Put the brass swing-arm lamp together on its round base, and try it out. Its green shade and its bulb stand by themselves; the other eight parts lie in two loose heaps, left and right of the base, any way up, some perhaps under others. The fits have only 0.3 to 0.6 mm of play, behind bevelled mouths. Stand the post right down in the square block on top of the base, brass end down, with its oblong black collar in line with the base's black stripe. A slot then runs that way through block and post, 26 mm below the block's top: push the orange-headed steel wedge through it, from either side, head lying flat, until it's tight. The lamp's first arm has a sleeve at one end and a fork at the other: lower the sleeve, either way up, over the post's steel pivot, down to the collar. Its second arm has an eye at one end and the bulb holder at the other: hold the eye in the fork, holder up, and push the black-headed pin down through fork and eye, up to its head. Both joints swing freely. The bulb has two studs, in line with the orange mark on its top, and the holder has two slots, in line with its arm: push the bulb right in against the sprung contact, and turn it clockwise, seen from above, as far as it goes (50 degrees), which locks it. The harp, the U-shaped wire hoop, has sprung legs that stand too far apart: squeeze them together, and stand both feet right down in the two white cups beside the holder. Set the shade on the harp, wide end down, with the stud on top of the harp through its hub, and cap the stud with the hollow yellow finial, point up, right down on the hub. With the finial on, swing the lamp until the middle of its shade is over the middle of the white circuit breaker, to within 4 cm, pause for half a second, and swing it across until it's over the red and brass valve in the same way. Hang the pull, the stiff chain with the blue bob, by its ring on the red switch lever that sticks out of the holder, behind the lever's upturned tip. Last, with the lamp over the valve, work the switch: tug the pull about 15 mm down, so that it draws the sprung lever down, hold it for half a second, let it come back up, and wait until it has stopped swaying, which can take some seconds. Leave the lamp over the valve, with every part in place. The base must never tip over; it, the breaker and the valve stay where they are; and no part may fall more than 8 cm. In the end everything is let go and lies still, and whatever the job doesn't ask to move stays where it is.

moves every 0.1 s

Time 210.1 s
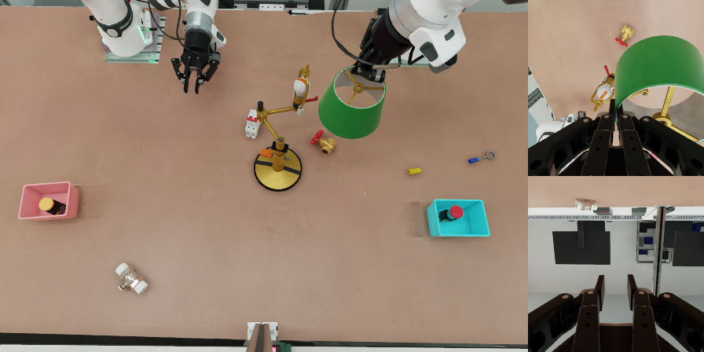C570 R450705388493512401600500493029e400591462 L550646364479596520487517402005e626588452

L468457571498534503495
L466476574499537504495
L464492575500538504495
L471521555500529504495
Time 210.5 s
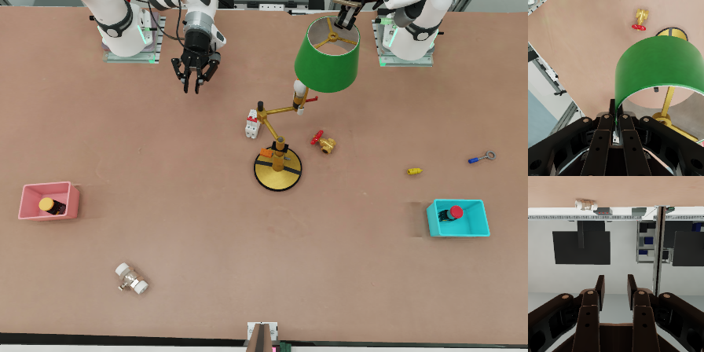C570 R450705388493512401600500493029e400591462 L539638387487596525453516413005e626587459

L479545535501519504495
L489557516501511504495
L495558506501506504495
L497549504500504505495
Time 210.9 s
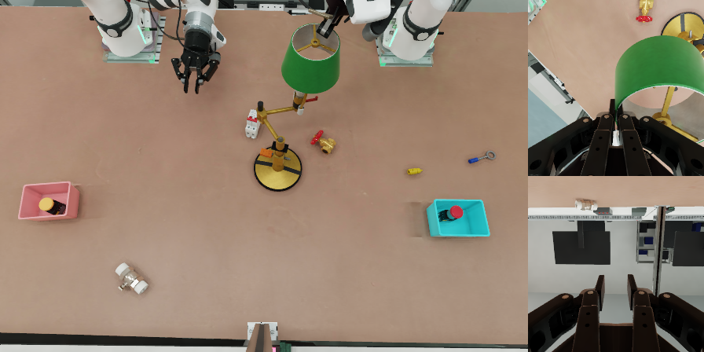C570 R450705388493512401600500493029e400591462 L537652390489596527447517417005e625587460

L495539504500504505495
L494529505499503505495
L493522506500503505495
L492519506500503505495
